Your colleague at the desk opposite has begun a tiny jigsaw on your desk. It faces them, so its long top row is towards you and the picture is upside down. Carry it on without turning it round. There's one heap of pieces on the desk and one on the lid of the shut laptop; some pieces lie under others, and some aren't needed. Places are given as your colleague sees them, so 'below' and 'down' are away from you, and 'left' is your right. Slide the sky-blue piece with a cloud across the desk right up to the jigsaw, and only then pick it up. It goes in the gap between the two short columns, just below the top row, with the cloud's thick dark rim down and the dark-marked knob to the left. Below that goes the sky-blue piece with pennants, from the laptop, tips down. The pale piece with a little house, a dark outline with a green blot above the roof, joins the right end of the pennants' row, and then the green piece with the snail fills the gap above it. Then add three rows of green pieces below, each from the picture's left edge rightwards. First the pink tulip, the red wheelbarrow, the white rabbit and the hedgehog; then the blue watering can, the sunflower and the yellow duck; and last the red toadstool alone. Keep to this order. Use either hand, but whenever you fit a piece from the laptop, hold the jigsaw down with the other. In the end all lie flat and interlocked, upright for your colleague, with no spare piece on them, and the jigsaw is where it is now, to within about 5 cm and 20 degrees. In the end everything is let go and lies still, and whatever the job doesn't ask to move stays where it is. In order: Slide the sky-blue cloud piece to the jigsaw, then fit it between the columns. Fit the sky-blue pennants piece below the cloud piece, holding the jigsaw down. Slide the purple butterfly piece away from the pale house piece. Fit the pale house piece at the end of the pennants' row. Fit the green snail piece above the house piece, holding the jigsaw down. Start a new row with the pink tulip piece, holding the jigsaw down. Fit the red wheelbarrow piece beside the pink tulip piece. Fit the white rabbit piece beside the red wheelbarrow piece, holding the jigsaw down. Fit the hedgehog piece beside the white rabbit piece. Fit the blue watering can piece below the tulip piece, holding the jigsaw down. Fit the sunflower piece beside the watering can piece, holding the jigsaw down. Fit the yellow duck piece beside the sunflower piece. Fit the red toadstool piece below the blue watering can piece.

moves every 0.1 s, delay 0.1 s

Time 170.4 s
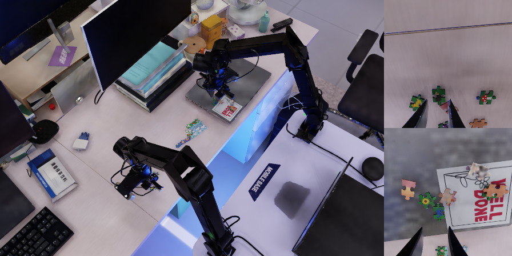C556 R530790478501600499567499425024 L462795393501600498428502569021

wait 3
L499503500
L499506500
L499508500
L500508500
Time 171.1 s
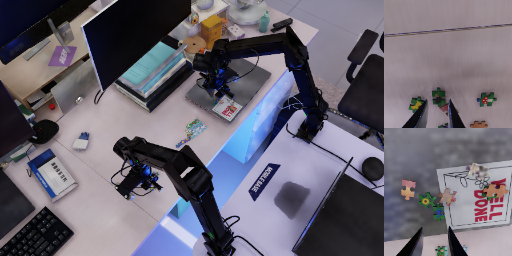C556 R530790478501600499567499425024 L462796393501600498428502569021

L500505500
L500503500
hold
hold
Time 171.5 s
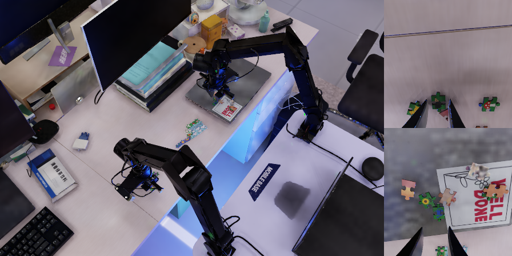C556 R530790478501600499567499425024 L462798392501600498428502569021

hold
hold
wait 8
L499501500499500501487
L499501500499500501487
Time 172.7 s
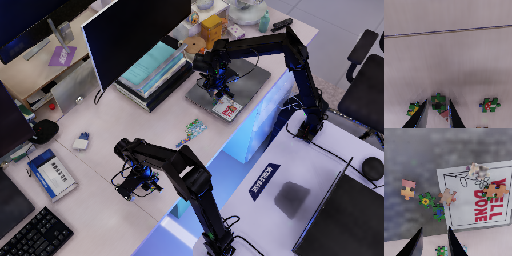C556 R530790478501600499567499425024 L462798393500600498427502569019

L500501499499500500493
L501501498
L501500498
L501500498
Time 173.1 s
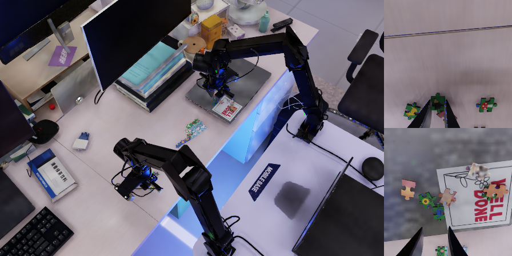C556 R530790478501600499567499425024 L462798393500600498428501569013

L501501499499500500505
L500495499
L500488499
L501485502500511500500
L500484507502522500500
L503484513503532500500
